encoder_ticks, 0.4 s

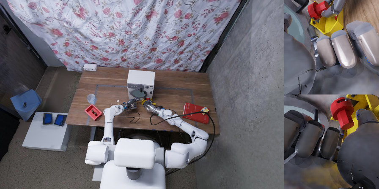R joints -18 -54 -76 -96 -119 -5 -12, 587 -61 58, 95 3 -31, -3 -98 -18, 30, tips -63 -142 232, -63 -182 230, -25 -141 141, -5 -144 132, 11 -151 128. L joints 50 -1 -5 -99 -40 69 9, 581 30 112, 35 -92 18, 9 -16 -98, 32, tips -71 143 216, -72 187 220, -35 149 126, -21 153 116, -2 162 108. Camera -126 -21 1383, 52 2 -86, 7 -100 2
1842,1429,1178,958,698,1987,1908,30,-63,-142,232,-63,-182,230,-25,-141,141,-5,-144,132,11,-151,128,2615,2036,1990,917,1597,2832,2145,32,-71,143,216,-72,187,220,-35,149,126,-21,153,116,-2,162,108

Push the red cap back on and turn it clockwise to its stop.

1984,1470,1132,814,657,2358,2122,33,-63,-142,232,-62,-181,230,-25,-141,141,-5,-144,132,11,-151,128,2615,2036,1990,917,1597,2832,2145,34,-71,144,216,-72,186,220,-35,149,125,-21,153,116,-2,162,108
